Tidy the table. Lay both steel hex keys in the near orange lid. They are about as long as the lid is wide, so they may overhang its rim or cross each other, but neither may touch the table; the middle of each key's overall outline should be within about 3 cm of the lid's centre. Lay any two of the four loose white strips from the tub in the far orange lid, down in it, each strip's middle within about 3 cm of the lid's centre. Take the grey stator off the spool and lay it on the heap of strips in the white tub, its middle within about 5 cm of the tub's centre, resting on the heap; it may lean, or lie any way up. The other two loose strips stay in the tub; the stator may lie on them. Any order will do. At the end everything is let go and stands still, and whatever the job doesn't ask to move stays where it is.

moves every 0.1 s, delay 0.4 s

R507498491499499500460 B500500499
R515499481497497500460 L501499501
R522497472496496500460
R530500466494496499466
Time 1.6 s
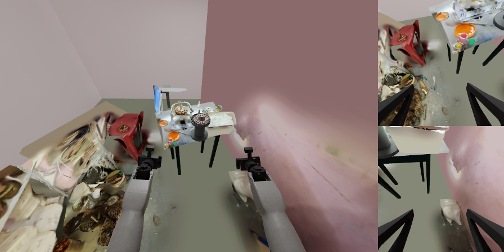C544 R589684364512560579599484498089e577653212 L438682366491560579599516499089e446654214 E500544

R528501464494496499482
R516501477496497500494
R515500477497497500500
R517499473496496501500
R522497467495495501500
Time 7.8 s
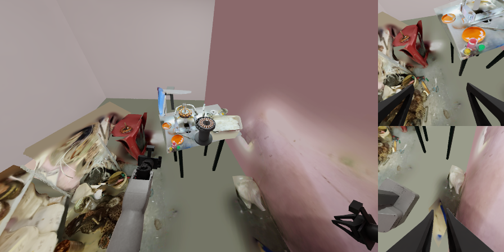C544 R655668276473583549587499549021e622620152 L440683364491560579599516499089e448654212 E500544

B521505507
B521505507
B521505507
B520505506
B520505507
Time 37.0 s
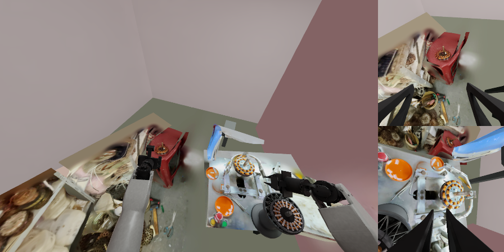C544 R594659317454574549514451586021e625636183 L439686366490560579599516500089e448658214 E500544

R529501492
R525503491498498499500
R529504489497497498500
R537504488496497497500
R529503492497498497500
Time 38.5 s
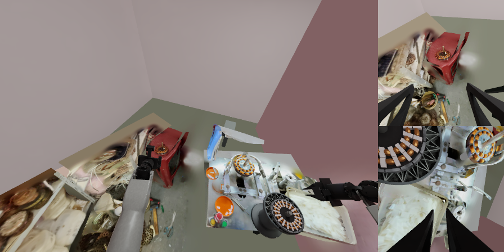C544 R638667305468591526494471595021e646618183 L439686366490560579599516500089e448658214 E500544

R523518503491499483500
R516511503494500489500
R510510503497500494500
R508512503499500495500
R506514501499500496500
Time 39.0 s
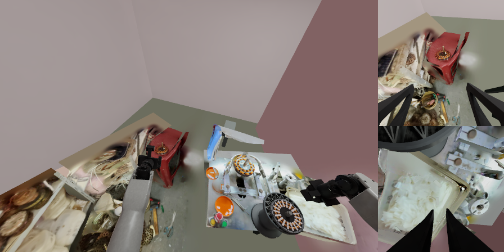C544 R648679303496600506485493599021e654610192 L439686366490560579599516500089e448658214 E500544

R504512500499500497500
R505509501
R504507502500500498500
R504507501499500498500
R503508501499500498500
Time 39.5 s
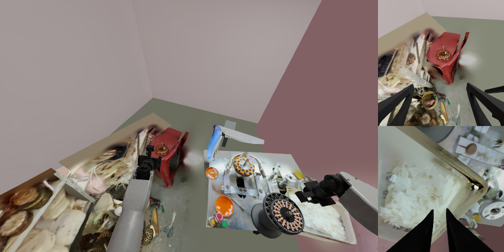C544 R651686303506600500484501599021e656609197 L439686366490560579599516500089e448658214 E500544

R504507501499501497500
R503505501
R501503501
hold
hold
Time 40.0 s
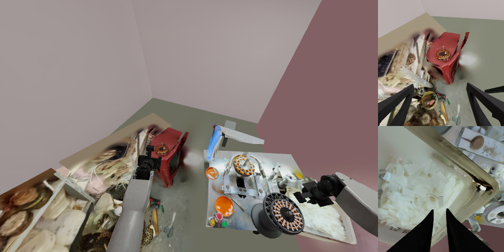C544 R653690303509600499484502599021e655610199 L439686366490560579599516500089e448658214 E500544

hold
hold
hold
hold
hold
hold
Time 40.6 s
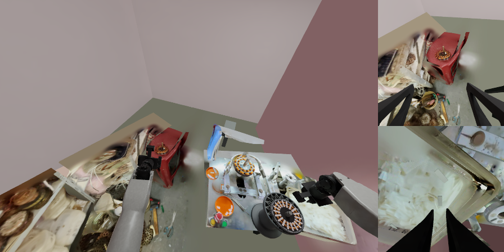C544 R653690304511599499485503599021e655611199 L439686366490560579599516500089e448658214 E500544

R500505499
R500510499
R499510499
R499508501
R500507502
R501507503
R499507501
R499507501
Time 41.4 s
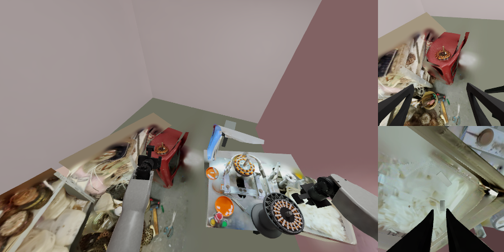C544 R653694303511599498485504599021e654612199 L439686366490560579599516500089e448658214 E500544

R499505501
R500502502
hold
hold
hold
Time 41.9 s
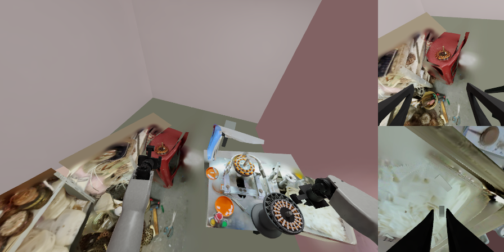C544 R653697303511599498485504599021e653613200 L439686366490560579599516500089e448658214 E500544

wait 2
R500502500
R500501500501499500495
R500501500501499500495
R500500500500500500492
R500501499499500500493
R500500500500500500494
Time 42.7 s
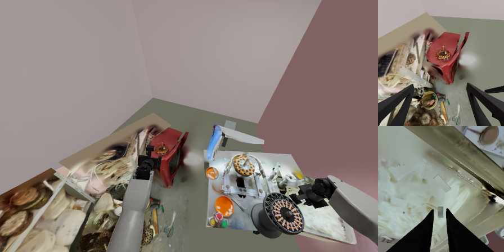C544 R653697304511599499485503599020e653614200 L439686366490560579599516500089e448658214 E500544

R500500499500500500495
R500500499500500500495
R500501500500500500495
R500500500500500500495
R500500500500500500506
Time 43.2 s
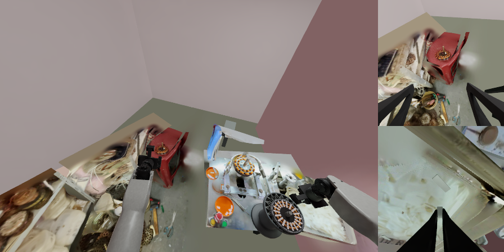C544 R653697304511599499485502599008e653614200 L439686366490560579599516500089e448658214 E500544

hold
hold
hold
hold
R499488501501500503500
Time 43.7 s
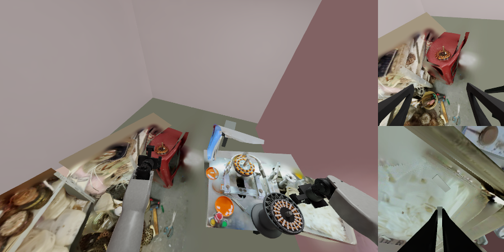C544 R653697304511599499485502599008e653614200 L439686366490560579599516500089e448658214 E500544

R499477501502500506500
R498459500504499511500
R498448499506499513500
R491452497508500515500
R483464495508501516500
R475477493508501517500
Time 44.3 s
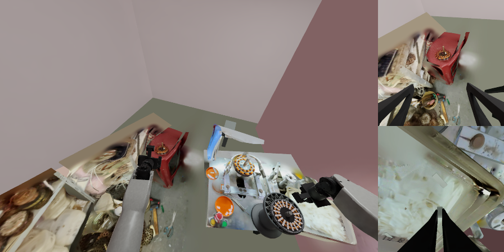C544 R652691305504600502485499599008e654612198 L439686366490560579599516500089e448658214 E500544

R472484493508502517500
R472484496510503517500
R472482500511503517500
R468484502510503515500e482515483
R465486503509503514500
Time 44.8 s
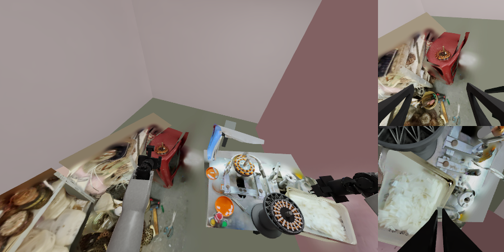C544 R647669306479596518489480597008e653610188 L439686366490560579599516500089e448658214 E500544

R469490502507502511500
R470493505506503508500
R467494507505503506500
R462494508505503506500
R473495507504502504500
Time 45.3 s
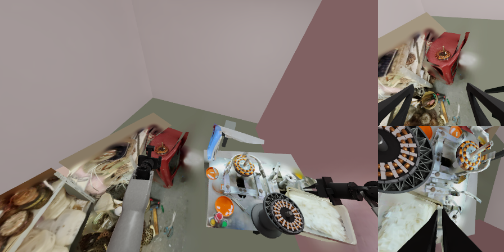C544 R632661306456583534500462593008e645617180 L439686366490560579599516500089e448658214 E500544

R475497508503502502500
R471499509503503500500
R464498511503503501500
R473498507502501501500
R476500509502502500500
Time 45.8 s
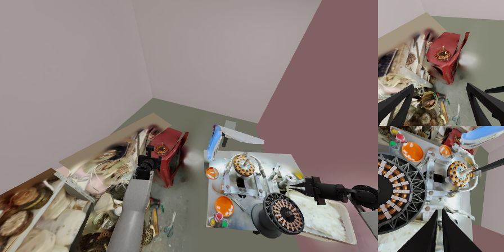C544 R617659309450576542509457590008e638624178 L439686366490560579599516500089e448658214 E500544

R474502512502503498500
R463502513502503499500
R473499509
R478501511502502499500e497506509
R475504513502503498500e497507512
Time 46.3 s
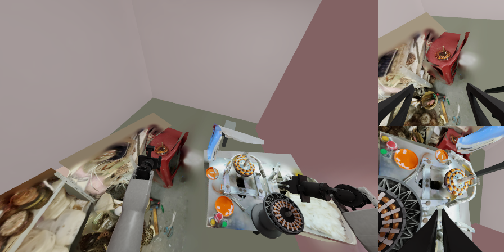C544 R605660312453575546513454588008e635628179 L439686366490560579599516500089e448658214 E500544

R466507514501502497500
R477501510
R479502513502502498500
R477506516501503497500
R466511516500502497500
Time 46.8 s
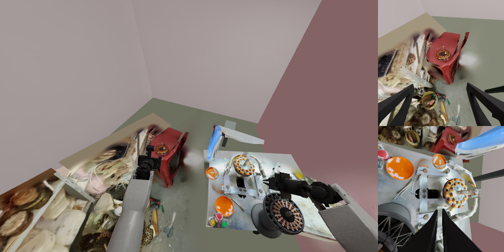C544 R590663317456576548515453587008e632632184 L439686366490560579599516500089e448658214 E500544

R478504513
R482505515502503498500
R479510518501504496500
R469516517500503496500
R478507514
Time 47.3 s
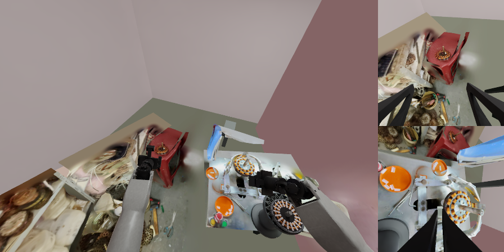C544 R575667321460577549515452587008e627637191 L439686366490560579599516500089e448658214 E500544

R483507516501502498500
R481513518500503495500
R473518520499502495500
R479508515
R482507516501502497500
